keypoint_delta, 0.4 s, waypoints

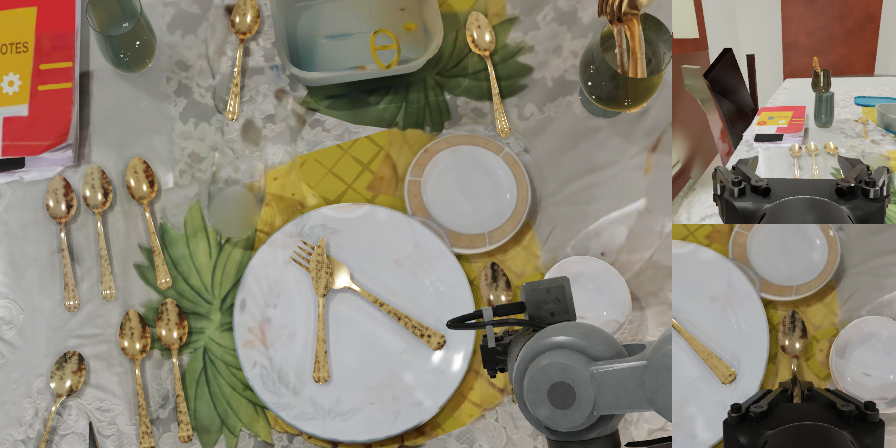R 186 1153 183, -3 96 27, 98 -2 18, 9. L -273 1016 68, -14 27 95, 99 1 14, 89. Camera 1174, 0 97 26, 100 0 0

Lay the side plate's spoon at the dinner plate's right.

R500505500487501496511501501
